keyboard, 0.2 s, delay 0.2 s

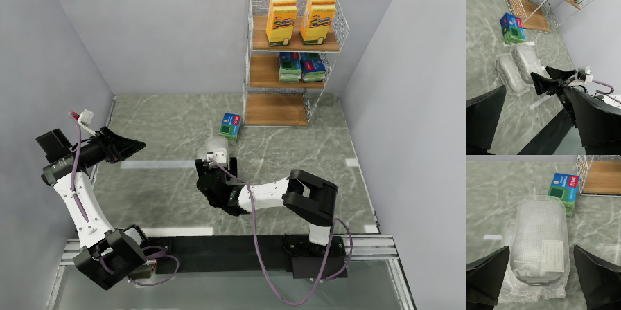R -46 812 457, -6 15 99, 100 -3 6, 85. L -286 641 415, 67 17 72, 59 -71 -38, 83. Camera 951, 1 86 51, 100 -1 0

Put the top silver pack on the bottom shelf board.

R> d1 f11
